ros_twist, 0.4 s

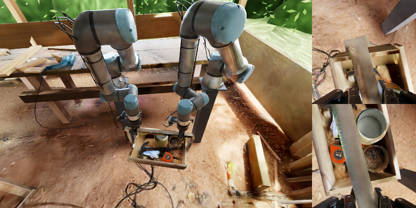R -323 -124 595, 7 -6 -100, 93 -37 9, 36. L -294 187 598, 5 2 -100, 93 -37 4, 35. Camera -850 5 1397, 72 5 -69, 3 -100 -4

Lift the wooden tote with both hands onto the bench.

right_twist: {linear: {x: 0.073, y: -0.019, z: 0.167}, angular: {x: 0.02, y: 0.00, z: -0.07}}
right_gripper: {position: 0.000}
left_twist: {linear: {x: 0.093, y: -0.020, z: 0.168}, angular: {x: 0.00, y: -0.01, z: -0.08}}
left_gripper: {position: 0.000}
